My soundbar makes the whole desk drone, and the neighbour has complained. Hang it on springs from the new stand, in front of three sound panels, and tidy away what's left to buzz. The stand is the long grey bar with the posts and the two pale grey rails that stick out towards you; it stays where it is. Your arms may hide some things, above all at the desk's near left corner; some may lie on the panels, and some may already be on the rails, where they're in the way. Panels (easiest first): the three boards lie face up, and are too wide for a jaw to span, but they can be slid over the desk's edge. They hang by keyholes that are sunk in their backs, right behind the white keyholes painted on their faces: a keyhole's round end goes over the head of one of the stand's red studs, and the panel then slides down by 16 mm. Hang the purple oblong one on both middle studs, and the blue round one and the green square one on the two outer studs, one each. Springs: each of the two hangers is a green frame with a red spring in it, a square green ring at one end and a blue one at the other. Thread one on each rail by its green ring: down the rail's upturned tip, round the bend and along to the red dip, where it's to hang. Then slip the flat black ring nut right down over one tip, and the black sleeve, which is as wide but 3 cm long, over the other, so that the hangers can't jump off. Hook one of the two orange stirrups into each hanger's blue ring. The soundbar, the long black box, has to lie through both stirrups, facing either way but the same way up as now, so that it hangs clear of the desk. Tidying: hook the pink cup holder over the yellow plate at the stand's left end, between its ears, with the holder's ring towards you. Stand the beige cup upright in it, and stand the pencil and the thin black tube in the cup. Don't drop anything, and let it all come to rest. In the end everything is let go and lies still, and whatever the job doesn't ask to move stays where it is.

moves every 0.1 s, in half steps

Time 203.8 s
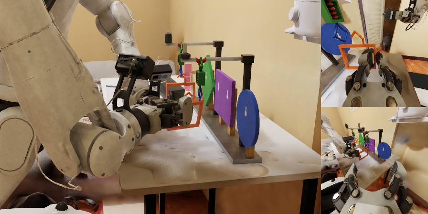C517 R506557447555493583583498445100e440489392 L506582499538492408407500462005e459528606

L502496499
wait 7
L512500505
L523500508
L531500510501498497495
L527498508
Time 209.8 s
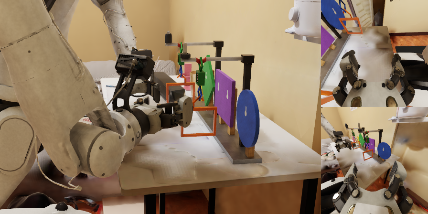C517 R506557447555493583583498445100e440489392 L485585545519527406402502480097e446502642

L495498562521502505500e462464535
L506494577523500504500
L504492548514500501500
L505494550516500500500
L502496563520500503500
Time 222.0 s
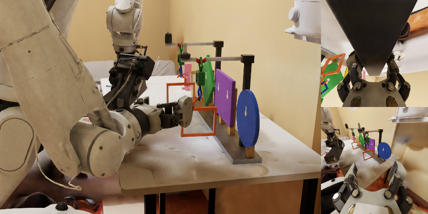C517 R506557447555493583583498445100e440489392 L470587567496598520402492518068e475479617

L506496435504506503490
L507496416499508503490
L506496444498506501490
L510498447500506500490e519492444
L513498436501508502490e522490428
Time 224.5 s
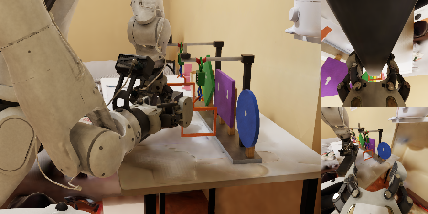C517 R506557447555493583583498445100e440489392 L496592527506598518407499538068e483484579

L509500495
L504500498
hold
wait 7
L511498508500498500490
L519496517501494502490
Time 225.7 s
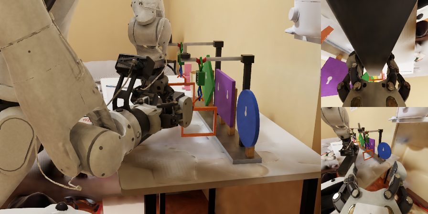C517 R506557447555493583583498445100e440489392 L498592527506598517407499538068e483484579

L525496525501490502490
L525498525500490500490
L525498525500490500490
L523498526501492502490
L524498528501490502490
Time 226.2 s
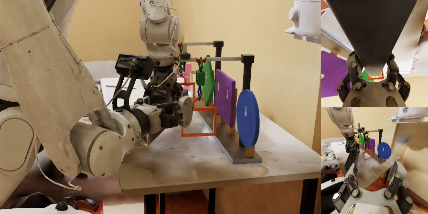C517 R506557447555493583583498445100e440489392 L503591533504598518405499531068e483483583

L524498528501490502490
L523498538500492500490
L524500548500494500490
L523500558
L518500558501496502490
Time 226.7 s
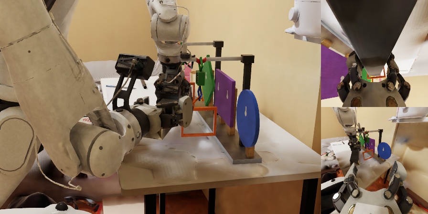C517 R506557447555493583583498445100e440489392 L509591544502598518403498525068e483482591

L517500559e494502547
L518500558502496499490e492504548
L516500558500494500490
L514500554
L518500545500488500490
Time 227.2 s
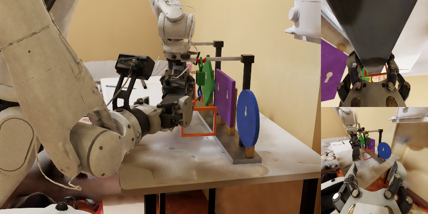C517 R506557447555493583583498445100e440489392 L513591558502598518402498521068e481482601

L519500535500478500490
L521500518500470500490
L523500508500464500490
L524500498500464500490
L523500496500464500490
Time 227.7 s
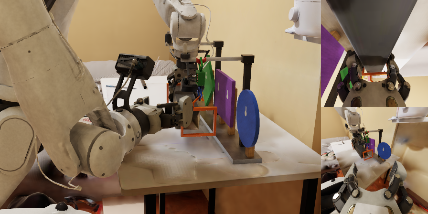C517 R506557447555493583583498445100e440489392 L518591561496598518400498492068e481483601

L516502484500480500490
L509502470
L501502461
L502500462
L506500465
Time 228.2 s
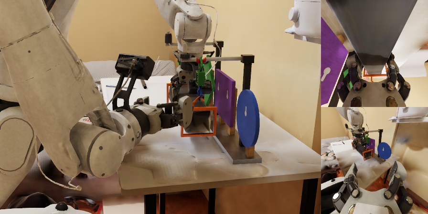C517 R506557447555493583583498445100e440489392 L520591554495598518401498486068e482486595

L505500463
L503500464
L503500469
L502500478
L500504484
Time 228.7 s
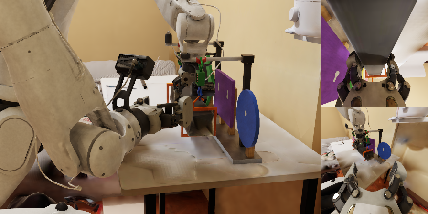C517 R506557447555493583583498445100e440489392 L522591548496598518401498486068e483487589

L501508486
L499510487
L500506491
L499506494
L498508496
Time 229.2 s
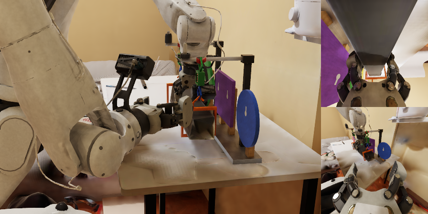C517 R506557447555493583583498445100e440489392 L522592546495598518401498486068e483489587

L498512496
L497512499
L497510499
L496508500501500502518
L496506500501500502518
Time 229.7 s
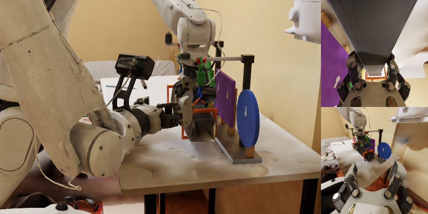C517 R506557447555493583583498445100e440489392 L522594545496598517401498486075e483490586

L496504500501500502516
L496504500
L496504500
L494504501
L494506501
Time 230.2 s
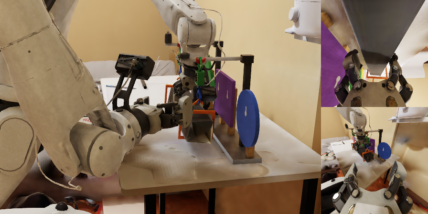C517 R506557447555493583583498445100e440489392 L522594545495598517401498486084e483490586

L494506501
L496504500
L496504500
L496504500
L496504500
L496504500
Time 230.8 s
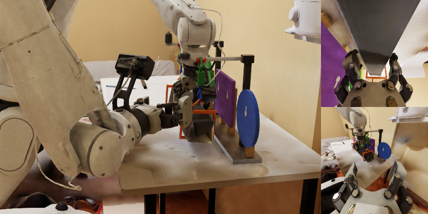C517 R506557447555493583583498445100e440489392 L522594545495598517401498486084e483490586

L496504502
L496502502
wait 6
L501474502
L501446502
L491430496
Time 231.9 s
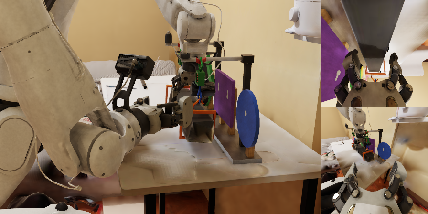C517 R506557447555493583583498445100e440489392 L521588546494598518401497485084e483486588

L475430491
L450454493499500498500
L435478494500500496500
L426492498e497466520
L449494498500500500500e499470507
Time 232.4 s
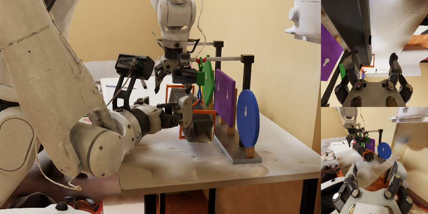C517 R506557447555493583583498445100e440489392 L507580545496598518401499484084e482477595

L462500523502492492500
L460508543503484485500
L450510550504484486500
L456510554503482485460
L462512560502480483460
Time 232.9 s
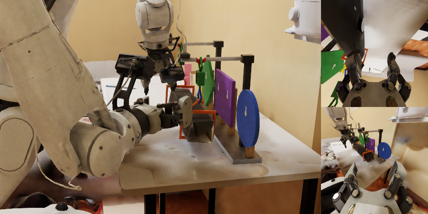C517 R506557447555493583583498445100e440489392 L497582556506598521406512469063e480474604

L466512558503482485460
L470510558504482486473
L472510561503480485485
L473510563501480486494
L474510565501482486500
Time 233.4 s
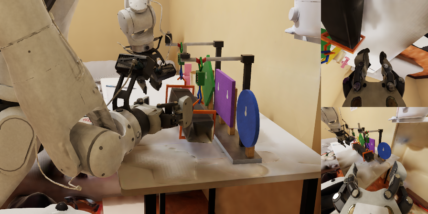C517 R506557447555493583583498445100e440489392 L490585571516596525415526453027e476473615

L480510568501480486500
L479510569501480486500
L484508570501480486500
L485508572501480486500
L488506573501478486500e455514559
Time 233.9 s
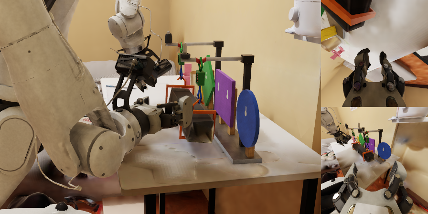C517 R506557447555493583583498445100e440489392 L487587589524592530430538440027e469474626

L488504545500488491500e467514543
L488508545499486494500
L496506559498482488500
L494508576499478487500
L493504550500486491500
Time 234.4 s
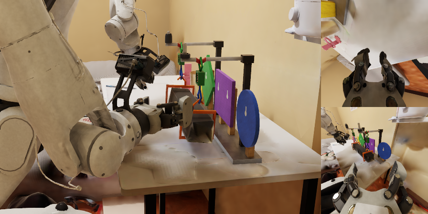C517 R506557447555493583583498445100e440489392 L485589603528590533443543430027e458476638

L499502548500488491500e452514538
L504502562499484487500e436516546
L499508576498476488500
L500504550500484491500
L502504554500486491500
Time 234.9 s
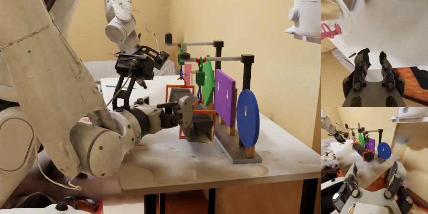C517 R506557447555493583583498445100e440489392 L486589617532587537458548423027e445478646

L508504564498484488500e435514531
L507504579498478488500e424516533
L506502552497484490500
L509502550499484489500
L513502561498482488500
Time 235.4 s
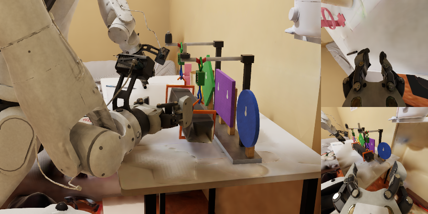C517 R506557447555493583583498445100e440489392 L487590632535585540475549417027e433480652

L516500575497478486500
L511500549499486489500
L514500550499484489500
L519500560496480489500
L522498573497478486500e466510505
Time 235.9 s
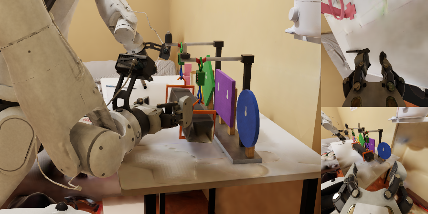C517 R506557447555493583583498445100e440489392 L491590647537583543494548413027e425481654

L523498572496478484500e472512504
L522500573494474485500
L523498563497478486500
L529498562497478486500
L529498566494474485500
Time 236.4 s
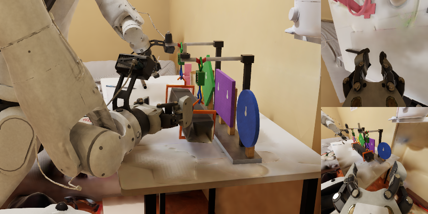C517 R506557447555493583583498445100e440489392 L497590663537580547519543412027e422483654

L526496552495480487500
L530496550497478486500
L537498555493472483500
L529496541496482489500
L529496536495482487500
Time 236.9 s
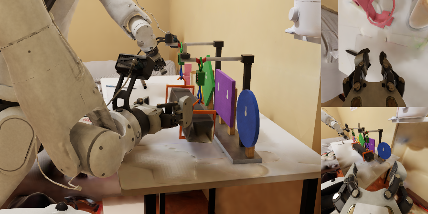C517 R506557447555493583583498445100e440489392 L503590675536579550542534416027e425484654

L537498542492474482500
L545494548493468479500
L543496545492468482500
L543496536492468482500
L543496529492468482500
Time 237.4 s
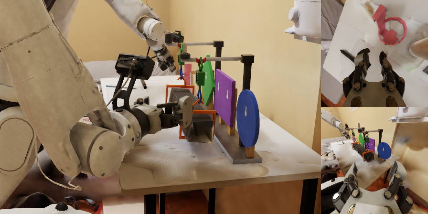C517 R506557447555493583583498445100e440489392 L512589685534577554569519430027e431488652

L528498514494482489500
L525496512494484489500e511520494
L525498512493480488500e512522493
L528498510495480487500
L516500505498488492500
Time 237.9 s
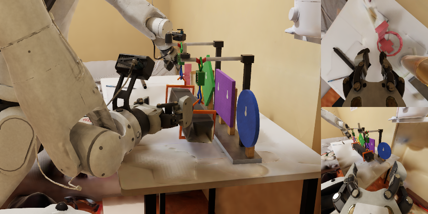C517 R506557447555493583583498445100e440489392 L518589688533577555581508441027e434492650

L514498504497490495500
L515498506497490495500
L517496506497490495500
L512500505497492495500
L511498503499492494500
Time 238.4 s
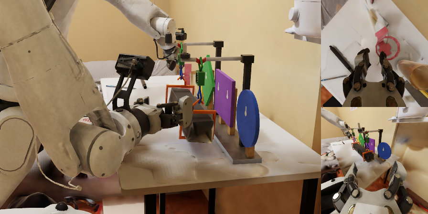C517 R506557447555493583583498445100e440489392 L521589689531577556586503448027e437494649

L513500502497492495500
L513500502497492495500
L511498503498494496500
L505498502
hold
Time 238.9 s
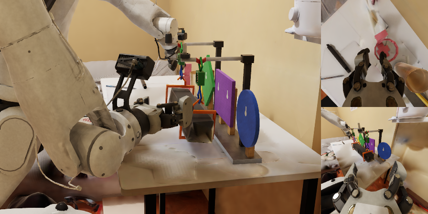C517 R506557447555493583583498445100e440489392 L522589690530577556588500452027e438495648

L504498498
L504498498
L504498500
L504498500
L504498498
L504498498
L504498498
L504498500
L504498500
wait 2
L506514503
L507526508
L503532510
L500528509
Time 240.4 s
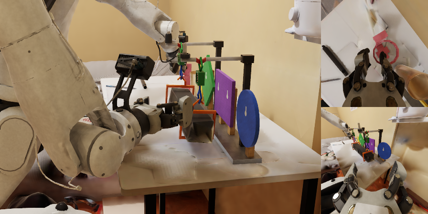C517 R506557447555493583583498445100e440489392 L524593691531577556588499453027e440498646

L498520505
L497516504
L499514503
L499514503
L499514503
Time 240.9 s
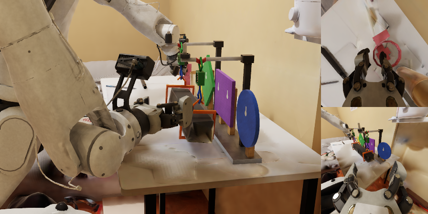C517 R506557447555493583583498445100e440489392 L525596692531577556588499453027e442500645

L497514504
L499514503
L498512501
L498508501500500500495
L497504499500500500495
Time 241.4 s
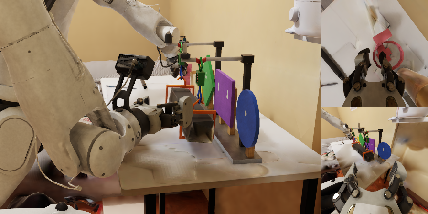C517 R506557447555493583583498445100e440489392 L525598692531577556588499453024e443501644

L498502501500500500490
L498502501500500500490
L498502501500500500490
L497502499500500500492
L497502499500500500494
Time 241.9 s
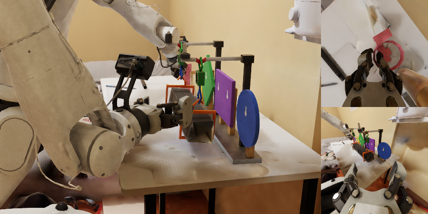C517 R506557447555493583583498445100e440489392 L525598692531577556588499453010e443501644

L498502501500500500495
L498502501500500500495
L498502501501500502495
L498500501501500502495
L497502499500500500505
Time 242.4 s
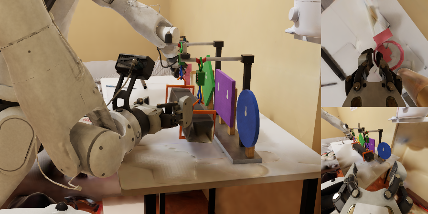C517 R506557447555493583583498445100e440489392 L525598692531577557588500453008e443501644

L497502499
hold
hold
hold
L498472501499502503500
L496444502
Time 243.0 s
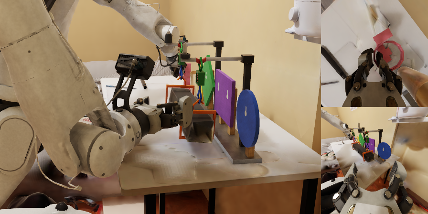C517 R506557447555493583583498445100e440489392 L524595692530577556588501452008e442499645

L500438512497516506500
L497454511493528513500
L490464515494530515500
L491468509494532515500
L490470503494532515500
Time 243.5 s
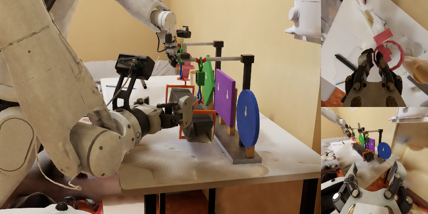C517 R506557447555493583583498445100e440489392 L522586693533584543572507431008e437489650

L491470500494532515500
L490470494496532514500
L490470490497532515500
L491472480497534515500
L494470473498534513500
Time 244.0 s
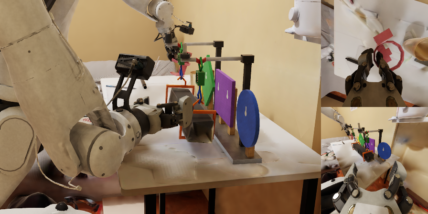C517 R506557447555493583583498445100e440489392 L519580689531590529546512412008e433484652

L493472467499534510500
L494474460499534510500
L495476450498536508500
L499476444499536507500
L502480437500536504500
